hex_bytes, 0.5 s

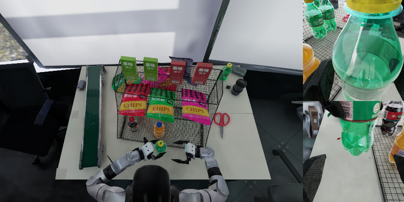R 97 991 237, -97 21 14, 14 1 99, 83. L 31 951 251, 87 28 40, 42 1 -91, 61. Camera 1108, -2 88 48, 100 2 0

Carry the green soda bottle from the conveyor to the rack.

80580081D8007F58070078027F97FD800800800C44
